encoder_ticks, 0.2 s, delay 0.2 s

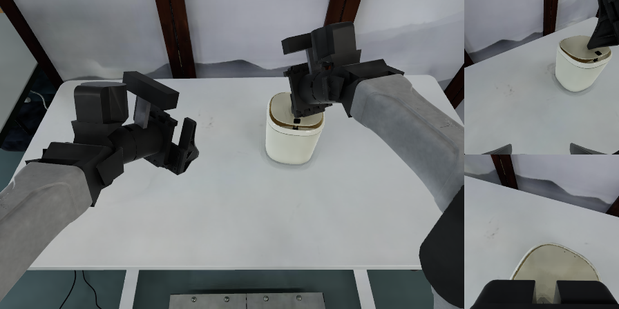R joints 14 121 110 -31 -5 -4, 536 -100 165, 69 27 -67, 35 -94 -1, 0. L joints -6 88 66 -12 24 15, 420 143 182, 70 -49 -52, -57 -82 0, 73. Camera 61 23 644, 59 3 -80, 1 -100 -2
2212,3424,3295,1690,1989,2006,0,1974,3052,2799,1906,2317,2221,73

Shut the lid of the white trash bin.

2214,3451,3327,1670,2002,2007,0,1974,3052,2799,1906,2317,2221,73
